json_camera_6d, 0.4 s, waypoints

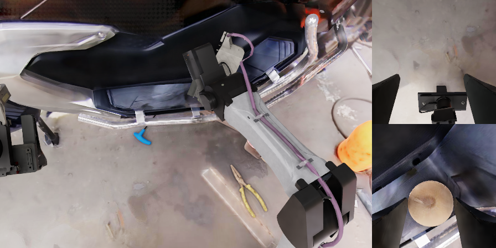R 69 -90 723, 15 -31 94, 92 39 -2, 63. L -332 75 510, -6 0 100, 99 -11 6, 87. Camera 899, 0 -48 -88
{"right": {"position": [0.069, -0.090, 0.723], "rotation": [0.359, -0.867, -0.347, 0.920, 0.390, -0.022], "gripper": 0.063}, "left": {"position": [-0.332, 0.075, 0.510], "rotation": [-0.110, -0.994, -0.010, 0.992, -0.111, 0.060], "gripper": 0.087}}

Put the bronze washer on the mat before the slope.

{"right": {"position": [0.071, -0.099, 0.719], "rotation": [0.386, -0.844, -0.373, 0.909, 0.416, -0.001], "gripper": 0.022}, "left": {"position": [-0.332, 0.075, 0.510], "rotation": [-0.110, -0.994, -0.011, 0.992, -0.111, 0.060], "gripper": 0.087}}
